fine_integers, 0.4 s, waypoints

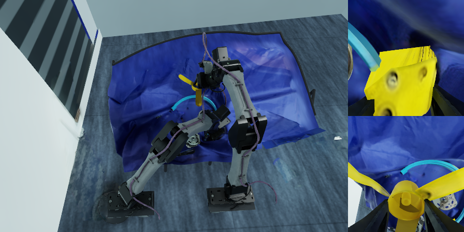R 467 -111 262, 37 43 -82, 23 -90 -37, 40. L 325 -202 25, 18 -27 -95, -84 -54 0, 47. Camera -129 33 992, 51 -2 -86, -5 -100 -1
46695,-11122,26168,-26452,-2089,-5858,4047,32537,-20161,2479,26000,-14121,4270,4736

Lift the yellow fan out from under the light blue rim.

46695,-11122,26168,-26452,-2089,-5858,3574,31984,-20704,1956,25810,-14366,4168,4191
